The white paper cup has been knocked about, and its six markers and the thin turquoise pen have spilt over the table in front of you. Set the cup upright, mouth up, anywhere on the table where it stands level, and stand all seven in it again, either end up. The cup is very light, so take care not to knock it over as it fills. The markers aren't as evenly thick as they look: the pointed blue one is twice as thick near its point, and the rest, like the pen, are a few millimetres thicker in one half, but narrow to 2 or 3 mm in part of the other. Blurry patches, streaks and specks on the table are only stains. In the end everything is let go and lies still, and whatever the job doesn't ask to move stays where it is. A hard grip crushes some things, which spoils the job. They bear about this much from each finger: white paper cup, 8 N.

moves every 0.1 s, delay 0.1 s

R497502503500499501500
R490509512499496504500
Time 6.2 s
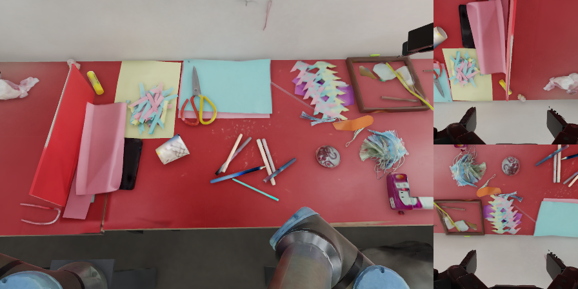C566 R587585330500586551400501498088 L399591327499589545400499500087

R476520526497492508500
R461533538494488511500
R443544546491485514500
R425556547489482516500
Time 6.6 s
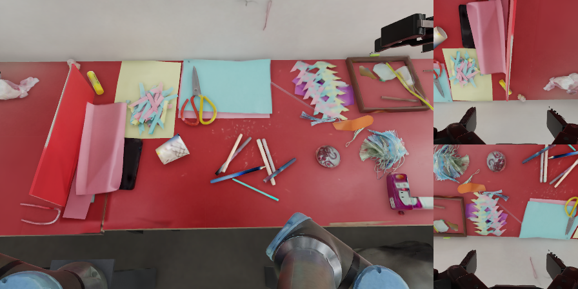C566 R578593339486588546401490488088 L399591327499589545400499500087

R406566543486481516500
R390574532484480515500
R378581517481480514500
R372585499480480512500
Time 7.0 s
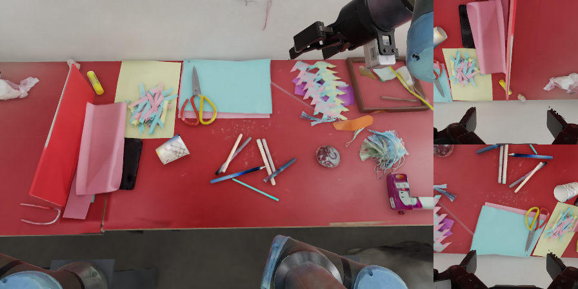C566 R543617353460589523410468469088 L399591327499589545400499500087

R373586481479481509500
R381583466480482506500
R395575456481484504500
R414564453484487502500
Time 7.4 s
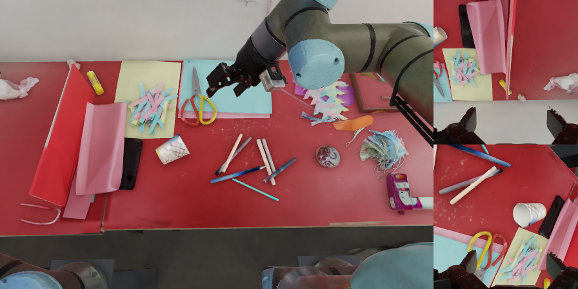C566 R499647346449585489424449460088 L399591327499589545400499500087

R437549458488490501500
R462531472493494500500
R484514487497497500500
R496503497
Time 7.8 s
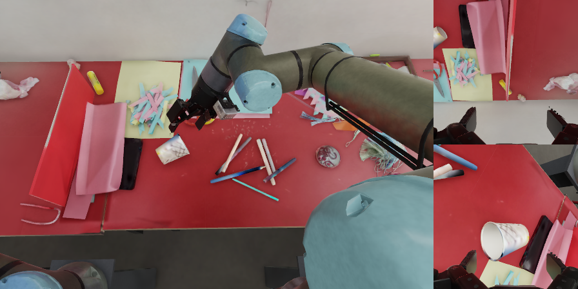C566 R478664333450582472429443459088 L399591327499589545400499500087

hold
hold
hold
R498505499500501500460
R495511497500501500460
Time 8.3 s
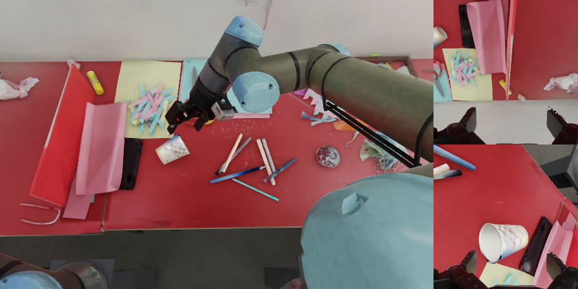C566 R477664332450582471429443459087 L399591327499589545400499500087

R495511496500500500460
R494511496500500500468
R494511496500500500484
R492515495500500500492
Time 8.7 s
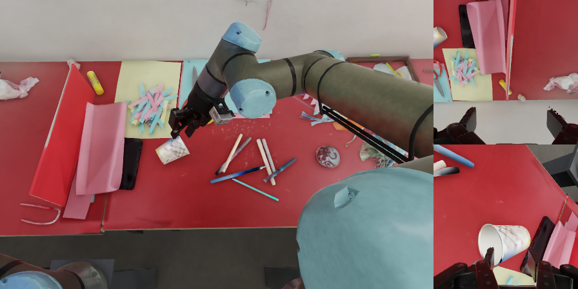C566 R475668331450582472429443459042 L399591327499589545400499500087

R492514494
R492513495
R492512495
R492513495
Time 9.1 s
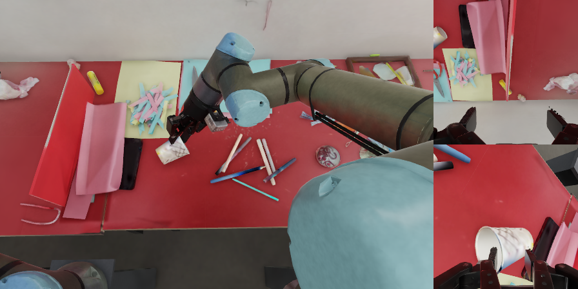C566 R473672330450582472429443459038 L399591327499589545400499500087

R491505494
R490497493
R492493495
R491492495
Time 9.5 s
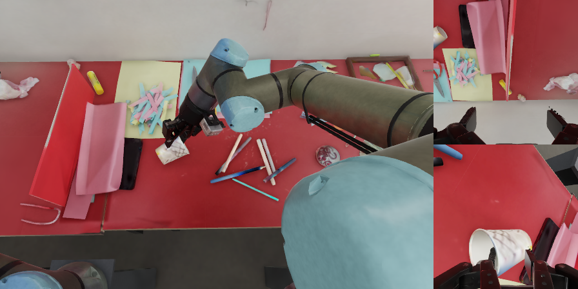C566 R470674328450582472429443459038 L399591327499589545400499500087

R491491495
R492493496
R492494496501500498495
R491494496501500498495
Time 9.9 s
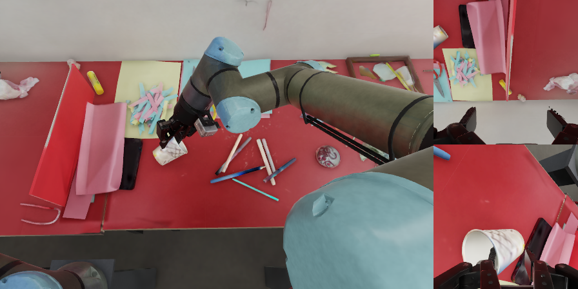C566 R467671326451582472428443459038 L399591327499589545400499500087

R489493494502500497500
R489493494502500498500
R489495494502500496493
R489496494502500496493
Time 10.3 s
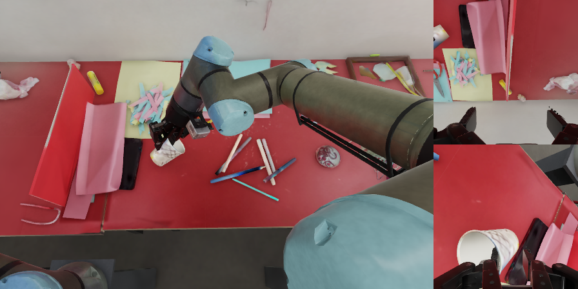C566 R463669324453584473427446458033 L399591327499589545400499500087

R489498495503500495487
R489499494504500495493
R489500495505500493494
R489501494505500492500
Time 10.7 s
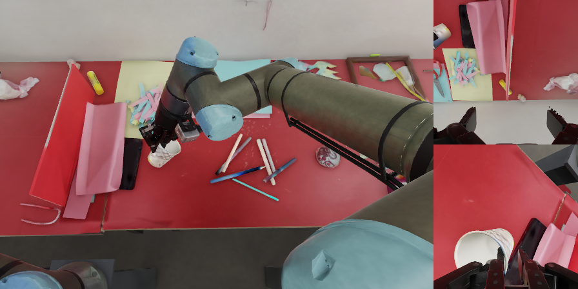C566 R459669322459588477423453457020 L399591327499589545400499500087

R489502494505500490494
R489503494506500489494
R489504494507500487494
R489505494508500487500
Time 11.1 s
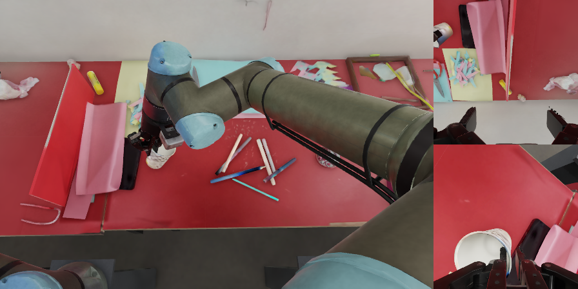C566 R456669320470594483418466454014 L399591327499589545400499500087

R489506494508500486500
R490507494508500486500
R490506494508500486500
R491507494508500486500
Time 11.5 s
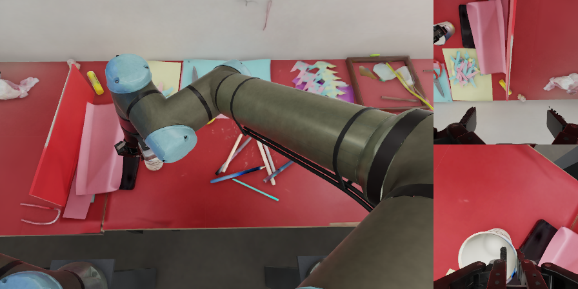C566 R452671318487599493414485451014 L399591327499589545400499500087

R492507495507500487500
R492507496507500487500
R494506497506500489500
R494506496506500490500
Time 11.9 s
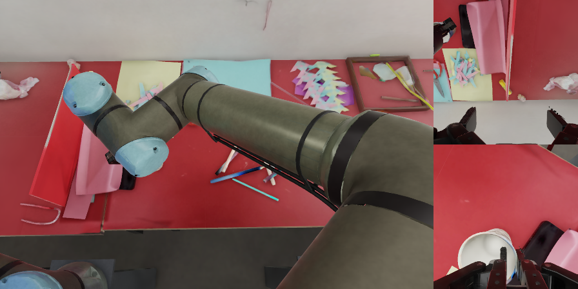C566 R449673316503600502413504451014 L399591327499589545400499500087

R497504498503500494513
R498502499501500497513
R500500500500500499512
hold
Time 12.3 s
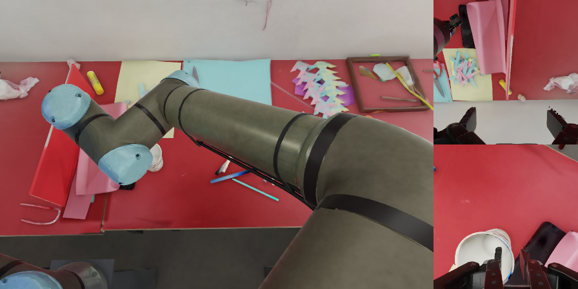C566 R448675315511599506414512451026 L399591327499589545400499500087

hold
hold
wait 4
R500494500
R500488500
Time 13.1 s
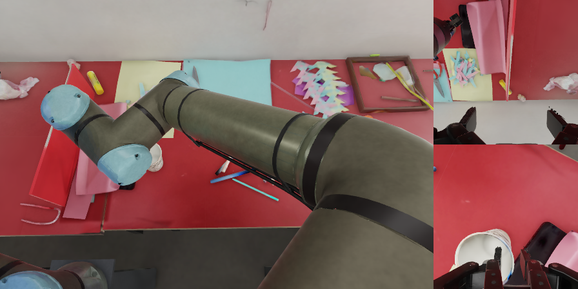C566 R448675315511599506414513451027 L399591327499589545400499500087

R500483500
R500482500
R500482500
R500482501
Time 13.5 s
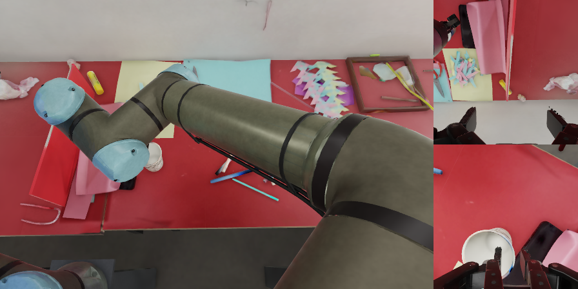C566 R448670315511599506414513451027 L399591327499589545400499500087

R500484501
R500486500497504500500
R500488500495508500500
R500488500493511500500
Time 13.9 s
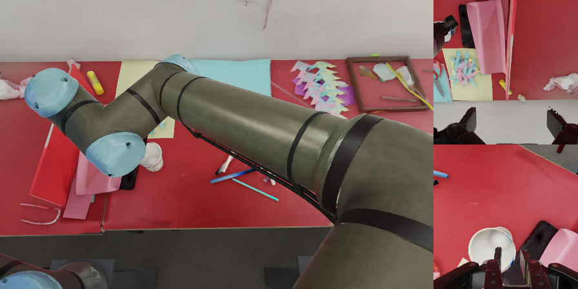C566 R448664315512599504413512453027 L399591327499589545400499500087

R500490500493511499500
R500493500495507499500
R500497501498503500500
hold
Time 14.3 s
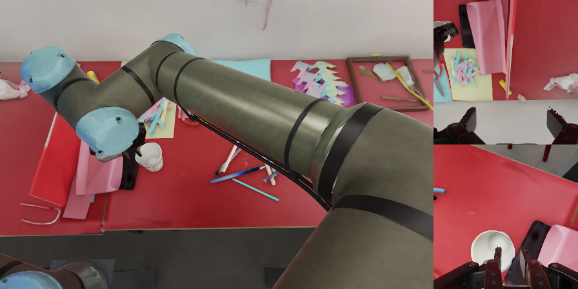C566 R448661315512599495408510462027 L399591327499589545400499500087

hold
hold
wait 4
R506502505499502500500
R522509518496507499500
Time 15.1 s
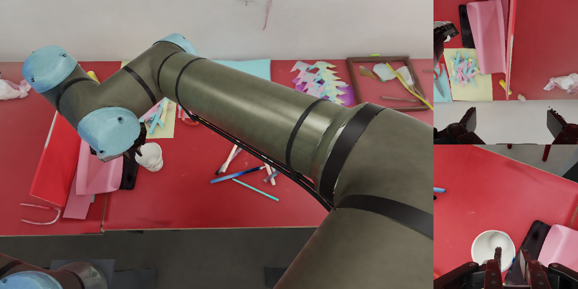C566 R448661315512599495408509462027 L399591327499589545400499500087

R546517534491514499500
R570525547486521499500
R588530551482527500500
R599531549481531501500
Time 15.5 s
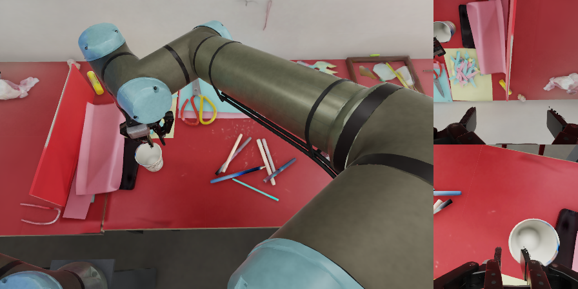C566 R466667328510598481402506479027 L399591327499589545400499500087

R603529542480533503500
R601525533481533505500
R593521524482531506500
R580516516485528506500
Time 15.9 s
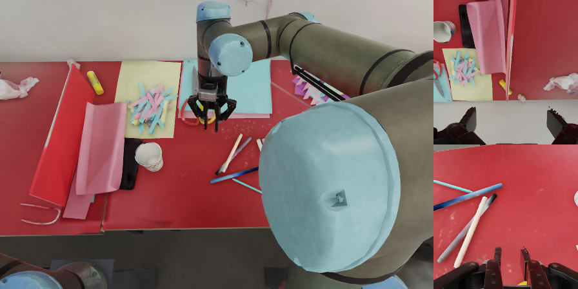C566 R502676343493590457402502519027 L399591327499589545400499500087

R561512509489522506500
R538507504493514504500
R516504501497506502500
R504501500
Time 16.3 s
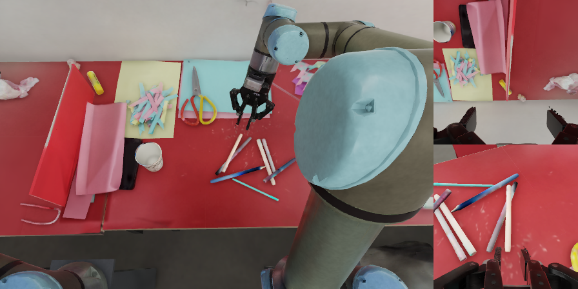C566 R522680346476583450410500543027 L399591327499589545400499500087

hold
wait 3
R500506499499500500494
R500511499499500500494
R500517500500500500495
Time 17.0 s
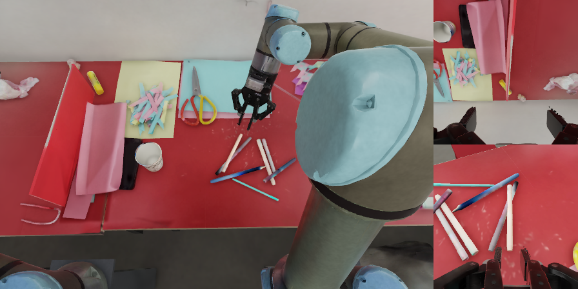C566 R523681346476583450410500544023 L399591327499589545400499500087

R500517500
R500512500
R500508500
R500507500
